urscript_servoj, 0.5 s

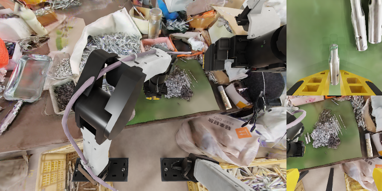R joints -14 76 97 -83 -5 -11, 271 -221 306, 48 -3 -88, -2 -100 2, 94. L joints -35 121 89 -65 0 -31, 300 -40 28, -10 7 -99, -7 -100 -6, 11. Camera 56 7 550, 44 0 -90, 0 -100 0
servoj([-0.2396, 1.3258, 1.6933, -1.4505, -0.0788, -0.1925]) # right
rq_move(0) # right
servoj([-0.6097, 2.1049, 1.5561, -1.1430, 0.0059, -0.5426]) # left
rq_move(224) # left

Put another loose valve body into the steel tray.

servoj([-0.3259, 1.7562, 1.2502, -1.0920, 0.0018, -0.5282]) # left
rq_move(234) # left
